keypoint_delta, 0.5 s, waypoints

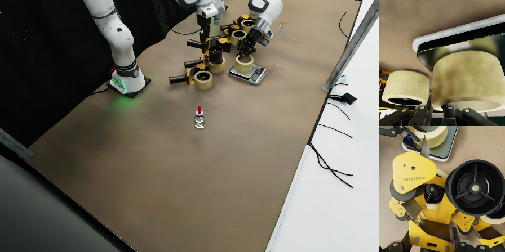R 51 687 1109, 6 100 -3, -30 -1 -95, 59. L 246 779 1093, -60 65 -46, 61 1 -79, 18. Camera 867, -5 80 60, 100 6 0

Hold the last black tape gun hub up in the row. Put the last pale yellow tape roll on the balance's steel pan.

R539510606470500471534500545 L509483506516502482488502518
